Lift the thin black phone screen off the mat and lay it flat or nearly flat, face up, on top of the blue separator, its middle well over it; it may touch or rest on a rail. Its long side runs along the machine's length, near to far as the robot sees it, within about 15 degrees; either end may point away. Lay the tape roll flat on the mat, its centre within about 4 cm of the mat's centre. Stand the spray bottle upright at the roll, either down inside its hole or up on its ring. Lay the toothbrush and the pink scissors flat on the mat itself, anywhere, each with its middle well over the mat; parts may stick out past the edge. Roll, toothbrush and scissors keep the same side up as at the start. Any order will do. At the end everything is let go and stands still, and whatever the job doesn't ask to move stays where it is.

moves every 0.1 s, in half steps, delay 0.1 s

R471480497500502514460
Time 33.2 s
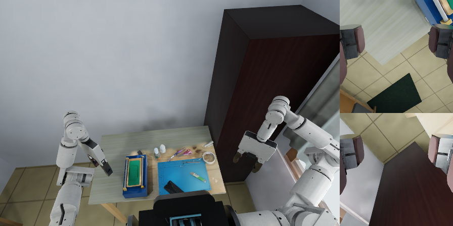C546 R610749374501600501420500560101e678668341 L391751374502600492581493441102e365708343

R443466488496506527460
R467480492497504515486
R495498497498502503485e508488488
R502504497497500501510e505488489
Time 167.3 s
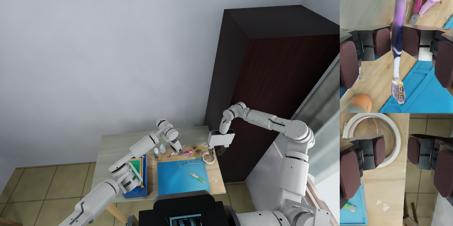C546 R581795418500600500600500503044e637654365 L508796430520596517563501422020e432704352

hold
R500500500500500500505
R500500500500500500507
hold
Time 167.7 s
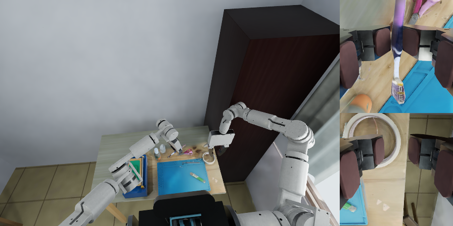C546 R581795418500600500600500503040e637654365 L508796430520596517563501422020e432704352

hold
R500500500500500500512
hold
hold
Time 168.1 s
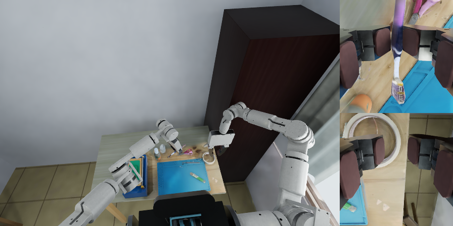C546 R581795418500600500600500503039e637654365 L508796430520596517563501422020e432704352

R500500500500500500507
hold
hold
R499498502500500500505
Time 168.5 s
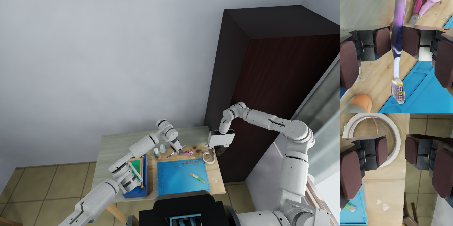C546 R581795418500600500600500503037e637654365 L508796430520596517563501422020e432704352

R500500500500500500507
hold
hold
R499500502500500500511
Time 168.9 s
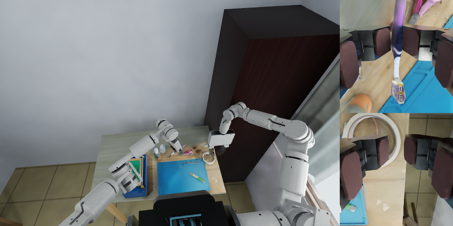C546 R581795418500600500600500503045e637654365 L508796430520596517563500422020e432704352

hold
hold
R500500500500500500507
R500500500500500500506
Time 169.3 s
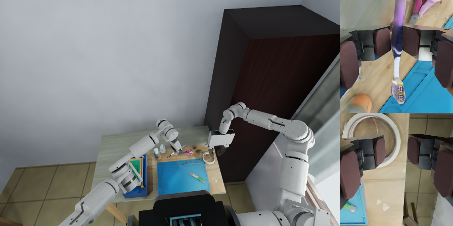C546 R581795418500600500600500503044e637654365 L508796430520596517563500422020e432704352

hold
hold
R500498500500500500510
hold
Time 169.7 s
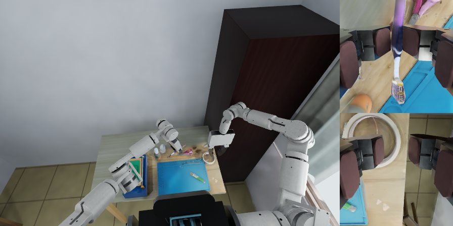C546 R581795418500600500600500503044e637654365 L508796430520596517563500422020e431704352

L501500496e493508500
R500500500500500500510 L495502487e483522500
L489502473e470536499
L482504459e457548495
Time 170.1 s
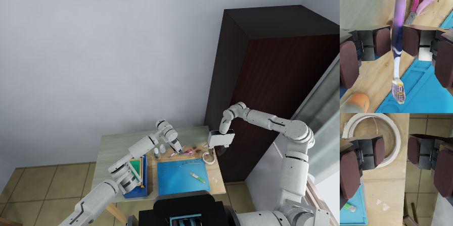C546 R581795418500600500600500503039e637654365 L508796427521596517563500422020e429707351

R500500500500500500507 L478504447e451556493
R500500500500500500507 L473506440e447558488
L468510437e450556485
R500500500500500500505 L473506440e457548485
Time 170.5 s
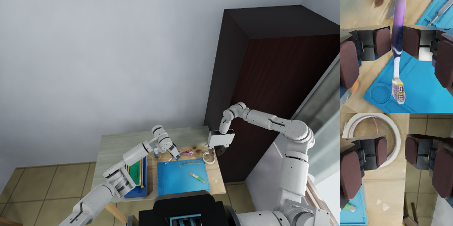C546 R581795418500600500600500503035e637654365 L503797416521596517563500422020e420717350

R500500500500500500511 L475508452e466538486
L483506469e480522491
L493502488e492508497
R500500500500500500511
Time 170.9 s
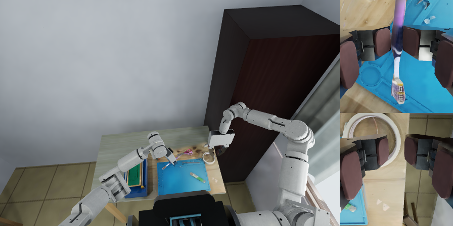C546 R581795418500600500600500503039e637654365 L498798408521596517563500422020e413724347

hold
hold
R500500500500500500507
hold
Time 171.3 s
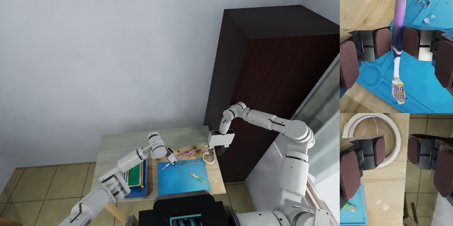C546 R581795418500600500600500503044e637654365 L498798407521596517563500422020e413725347

hold
R500500500500500500506
R500500500500500500508
hold
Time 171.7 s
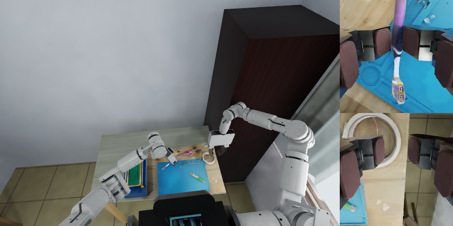C546 R581795418500600500600500503038e637654365 L498798407521596517563500422020e413725347

hold
R500500500500500500511
hold
hold
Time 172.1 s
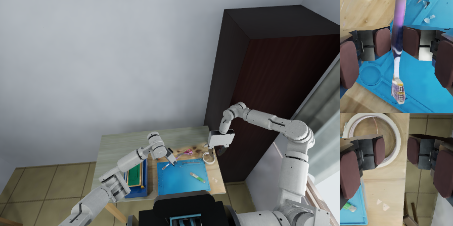C546 R581795418500600500600500503038e637654365 L498798407521596517563500422020e413725347

R500500500500500500508
R500500500500500500505
hold
R500500500500500500506
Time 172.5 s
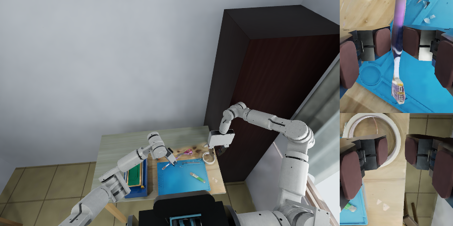C546 R580795418500600500600500503036e637654365 L498798407521596517563500422020e413725347

R501500498500500500508
hold
hold
R500502500500500500513
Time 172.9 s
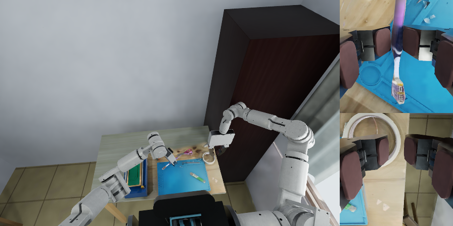C546 R581795418500600500600500503039e637654365 L498798407521596517563500422020e413725347

hold
hold
R500500500500500500511 L493520486e493522488
L481554460e483562464
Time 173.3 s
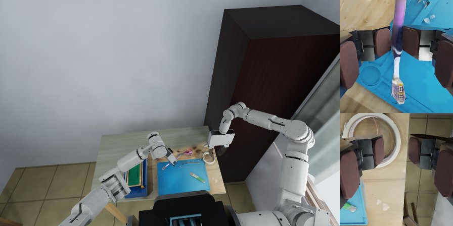C546 R581795418500600500600500503044e637654365 L498798407521596517563500422020e413726346

L478562451e482570459
R500500500500500500507 L490532472e491534477
L498508492
hold
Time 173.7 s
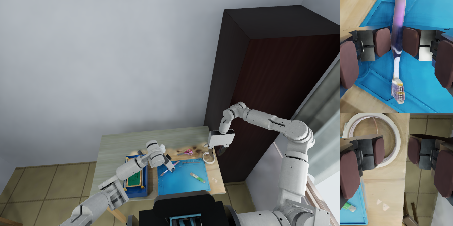C546 R581795418500600500600500503040e637654365 L495807400520597516563500422020e411735341

R500500500500500500505
R500500500500500500508
hold
hold
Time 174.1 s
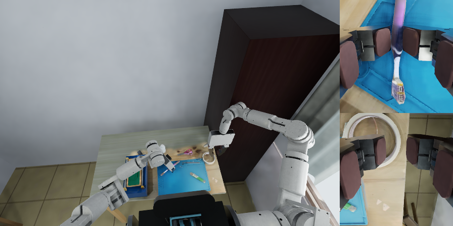C546 R581795418500600500600500503036e637654365 L495807400520597516563500422020e411735341

R500500500500500500512
hold
hold
R500500500500500500511
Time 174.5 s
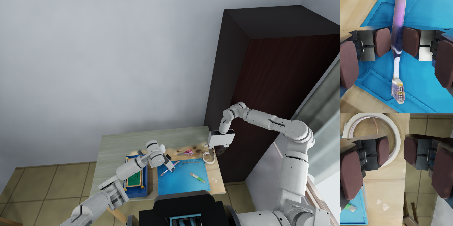C546 R581795418500600500600500503039e637654365 L495807400520597516563500422020e410735341

hold
hold
R500500500500500500507
hold
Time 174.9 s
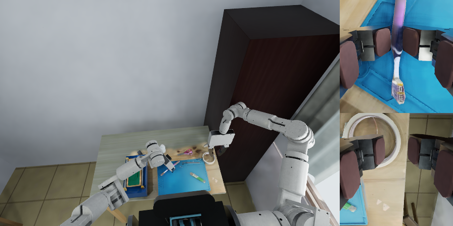C546 R581795418500600500600500503044e637654365 L495807400520597516563500422020e410735341

hold
hold
R500500500500500500511
hold
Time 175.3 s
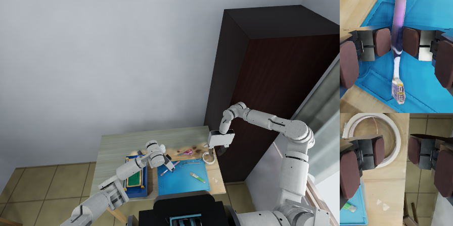C546 R581795418500600500600500503043e637654365 L495807400520597516563500422020e410735341

hold
R500500500500500500509
hold
hold
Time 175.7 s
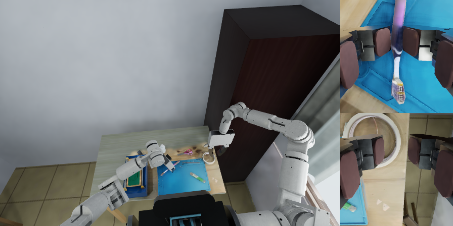C546 R581795418500600500600500503040e637654365 L495807400520597516563500422020e410735341

R500500500500500500506
R500500500500500500506
hold
hold
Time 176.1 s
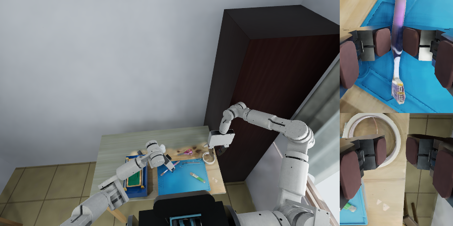C546 R581795418500600500600500503036e637654365 L495807400520597516563500422020e410735341

R500500500500500500512
hold
hold
R500500500500500500509
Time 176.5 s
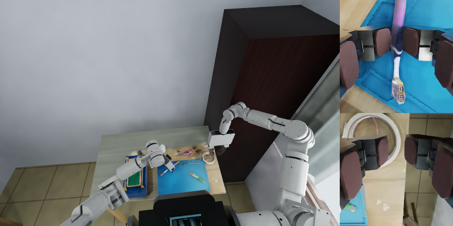C546 R581795418500600500600500503039e637654365 L495807400520597516563500422020e410735341

hold
hold
R500500500500500500506
R500500500500500500505
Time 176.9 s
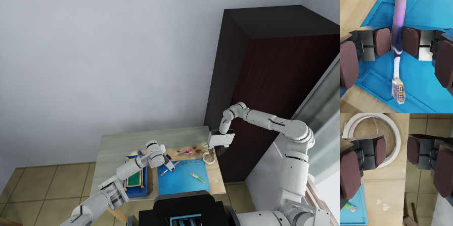C546 R581795418500600500600500503043e637654365 L495807400520597516563500422020e410735341

hold
hold
R500500500500500500509
L500500500500500500516
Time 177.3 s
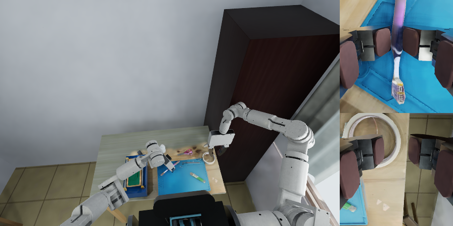C546 R581795418500600500600500503042e637654365 L495807400520597516563500422020e410735341

L500500500500500500516
R500500500500500500512
hold
hold
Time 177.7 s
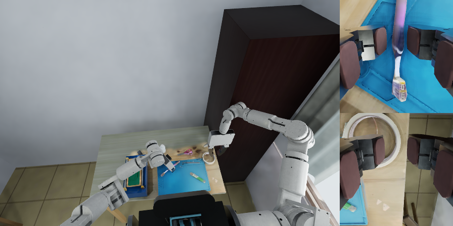C546 R581795418500600500600500503038e637654365 L495807400520597516563500422035e410735341

R500500500500500500508
L500500500500500500505
hold
R500500500500500500507
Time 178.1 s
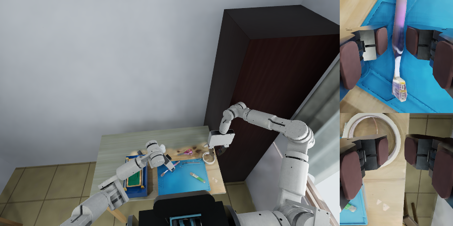C546 R581795418500600500600500503036e637654365 L495807400520597516563500422034e410735341

R500500500500500500508
L500500500500500500505
R500500500500500500505
R500500500500500500509
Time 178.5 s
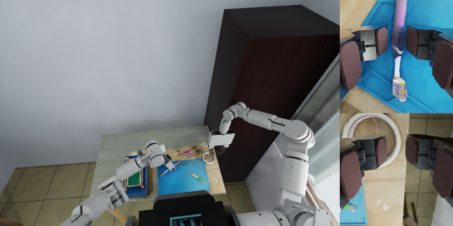C546 R581795418500600500600500503041e637654365 L495807400520597516563500422035e410735341

hold
L500500500500500500505
R500500500500500500510
hold
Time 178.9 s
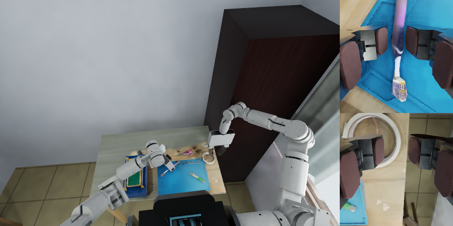C546 R581795418500600500600500503044e637654365 L495807400520597516563500422036e410735341

hold
R500500500500500500509
L500498500500500500505
hold
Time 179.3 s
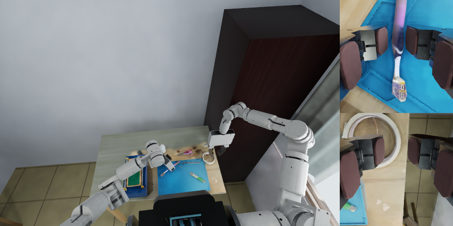C546 R581795418500600500600500503039e637654365 L495807400520597516563500422036e410735341

R500500500500500500507
R500500500500500500508
hold
hold
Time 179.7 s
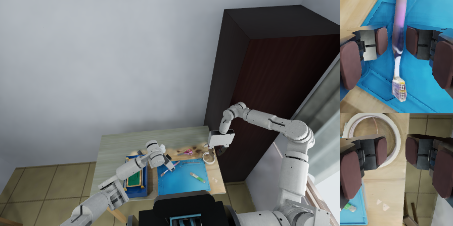C546 R581795418500600500600500503036e637654365 L495807400520597516563500422037e410735341

R500500500500500500511
hold
L500502500500500500505
R500500500500500500511
